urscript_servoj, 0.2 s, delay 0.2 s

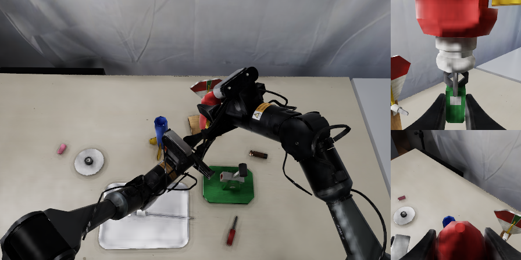R joints 22 83 -90 27 50 -28, 346 -65 408, 60 60 -52, 70 -72 -2, 42. L joints -46 104 -51 2 -47 -4, 351 -73 245, 68 -73 -2, -73 -68 0, 15. Camera -4 -3 926, 48 -5 -88, -2 -100 4
servoj([0.3820, 1.4522, -1.5685, 0.4797, 0.8685, -0.4924]) # right
rq_move(146) # right
servoj([-0.7956, 1.8105, -0.8841, 0.0298, -0.8259, -0.0773]) # left
rq_move(216) # left

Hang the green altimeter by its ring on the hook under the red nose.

rq_move(255) # right
servoj([-0.7931, 1.7956, -0.8331, 0.0366, -0.8672, -0.0775]) # left
rq_move(255) # left
